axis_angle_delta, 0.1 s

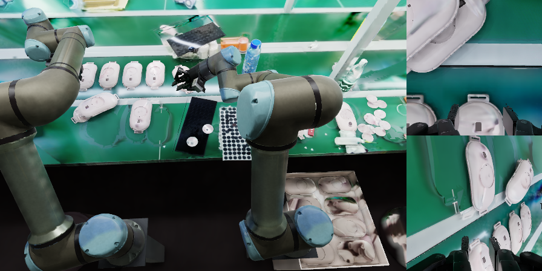R 621 110 128, 17 73 -66, 14 65 75, 26. L 715 596 96, -1 0 -100, 0 100 0, 53. Camera -101 28 948, 49 -3 -87, -4 -100 1

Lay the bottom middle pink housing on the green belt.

right position: 0.0 0.0 0.0; rotation: 0.16 -0.91 0.38 0.1; gripper: 2.6
left position: 0.0 -0.1 0.3; rotation: 0.28 -0.96 -0.04 0.2; gripper: 5.3
